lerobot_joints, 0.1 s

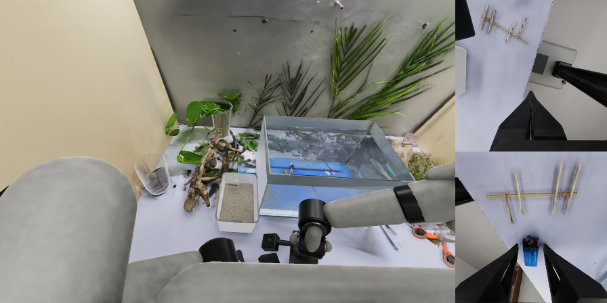R joints -49 38 -100 -103 48 60 5, 251 -151 15, -11 -11 -99, 96 -27 -7, 45. L joints -4 49 -76 -139 3 77 1, 194 27 48, 6 -20 -98, -97 -26 -1, 0. Torso joints 672. Base. Camera 68 62 663, 70 1 -72, 2 -100 1
{"right_j1.pos": -49.4, "right_j2.pos": 38.1, "right_j3.pos": -100.4, "right_j4.pos": -102.8, "right_j5.pos": 47.7, "right_j6.pos": 59.7, "right_j7.pos": 5.1, "right_grip.pos": 50, "left_j1.pos": -4.2, "left_j2.pos": 49.3, "left_j3.pos": -75.6, "left_j4.pos": -138.6, "left_j5.pos": 2.5, "left_j6.pos": 77.3, "left_j7.pos": 0.9, "left_grip.pos": 0, "t1.pos": 672.0, "forward.pos": 0.0, "left.pos": 0.0, "turn_left.pos": 0.0}

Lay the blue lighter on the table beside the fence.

{"right_j1.pos": -49.4, "right_j2.pos": 38.2, "right_j3.pos": -100.3, "right_j4.pos": -103.2, "right_j5.pos": 47.7, "right_j6.pos": 60.1, "right_j7.pos": 5.1, "right_grip.pos": 50, "left_j1.pos": -4.2, "left_j2.pos": 49.3, "left_j3.pos": -75.6, "left_j4.pos": -138.6, "left_j5.pos": 2.5, "left_j6.pos": 77.3, "left_j7.pos": 0.9, "left_grip.pos": 0, "t1.pos": 672.0, "forward.pos": 0.0, "left.pos": 0.0, "turn_left.pos": 0.0}
